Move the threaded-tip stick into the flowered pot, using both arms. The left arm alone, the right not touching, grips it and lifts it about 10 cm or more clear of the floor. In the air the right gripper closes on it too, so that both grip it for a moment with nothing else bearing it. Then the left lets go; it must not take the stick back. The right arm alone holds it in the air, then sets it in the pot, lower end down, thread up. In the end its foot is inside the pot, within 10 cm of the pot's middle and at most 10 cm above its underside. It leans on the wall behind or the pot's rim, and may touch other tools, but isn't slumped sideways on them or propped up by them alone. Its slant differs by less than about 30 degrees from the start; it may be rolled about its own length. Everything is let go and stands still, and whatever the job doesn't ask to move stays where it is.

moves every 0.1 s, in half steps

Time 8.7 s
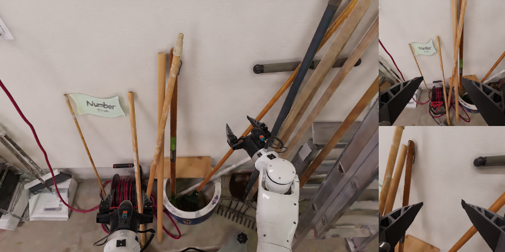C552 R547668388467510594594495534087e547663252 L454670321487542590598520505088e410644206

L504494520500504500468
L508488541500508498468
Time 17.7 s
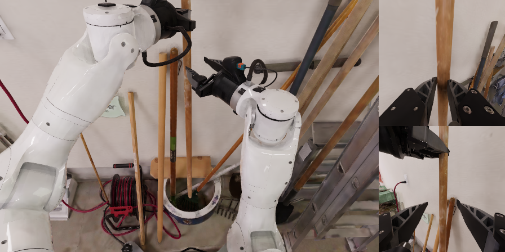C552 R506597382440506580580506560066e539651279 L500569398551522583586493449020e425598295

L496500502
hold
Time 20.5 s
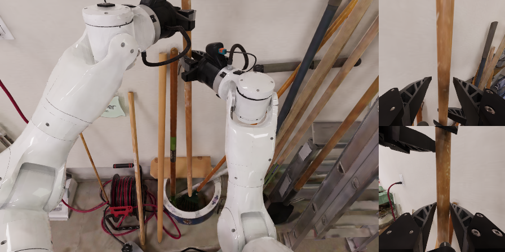C552 R497597395440507580580507560026e533644285 L499568398551521583586493449051e425598295

R496498500
R498498498
R498498498
L488496481
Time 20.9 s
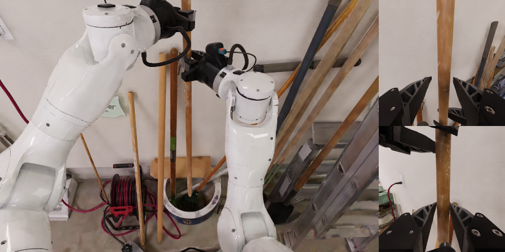C552 R497597395440506579580507560026e533644285 L499569397551522583586493449051e424599295

L476490460
R498518500 L458482436
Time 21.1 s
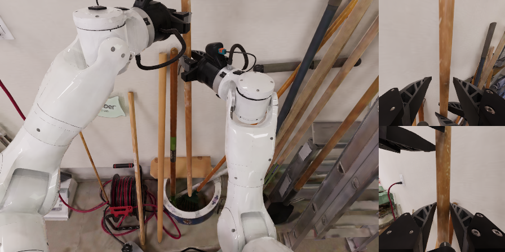C552 R497598395440506579580506560026e533644285 L496568393551522583586493450051e420600293

R498536500 L449482421e428500457
R500568500 L441484418e419492446
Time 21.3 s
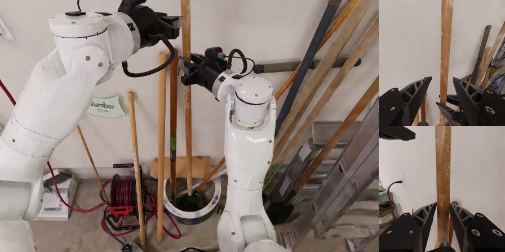C552 R497601395439505579580506560026e533646283 L490567385551522583586492449051e413600288

R500584500 L439486420
R502612502498502500490 L452490435
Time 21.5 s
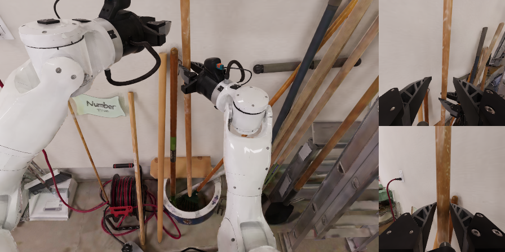C552 R497607395439505579579505560026e533648280 L485566379551522583586493449051e407600284

R502626502e523542450 L462496452
R504638504e528536456 L482500476e467480469
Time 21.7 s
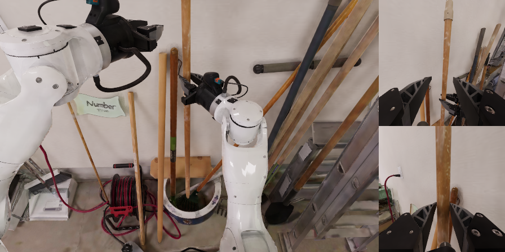C552 R497618395440504580580506560026e534652275 L481565374551521583586493449051e403601280

R505640509494500495490 L495498491e478472480
R505636516494502497490
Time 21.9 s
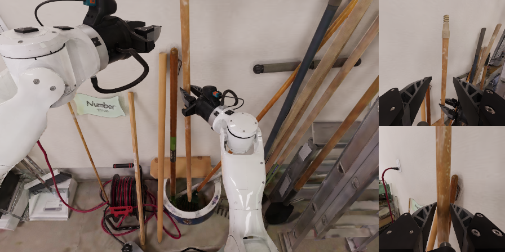C552 R497634396440505580580505560026e537655271 L480565373551521584586493450051e401598278

R508634523494506499490 L502498498
R509630529492506499490
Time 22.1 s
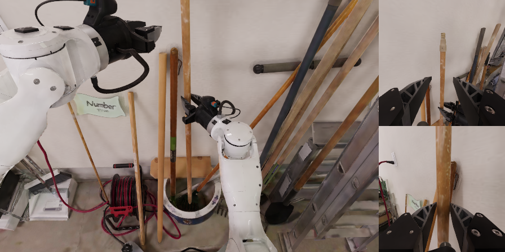C552 R497644398441506581581505559026e537656270 L480565373551522583586493449051e401597278

R511624535492506499490 Le491482491
R513604539492506499490 Le489478489
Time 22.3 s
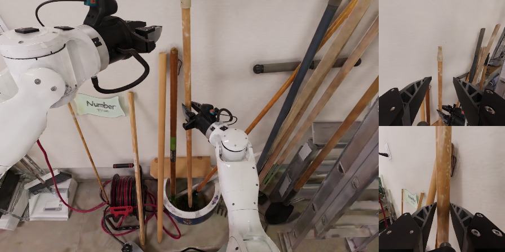C552 R498659402443508582582507557026e538655271 L480565373551521583586493449051e400596277

R511586539492506501490
R511564537494506501490
